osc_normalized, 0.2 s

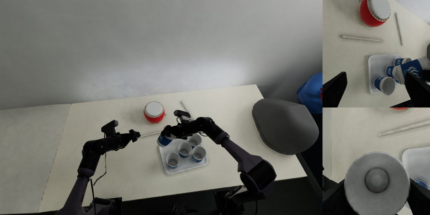R 287 -17 251, 19 62 -76, 10 -78 -61, 76. L 268 172 277, 49 -46 -74, 10 -81 57, 86. Camera -104 32 1067, 56 -2 -83, -5 -100 -2

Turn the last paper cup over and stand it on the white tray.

[-0.003, 0.005, -0.098, -0.293, -0.239, 0.234, -0.43, -0.011, 0.127, -0.051, 0.323, -0.187, -0.160, -0.76]
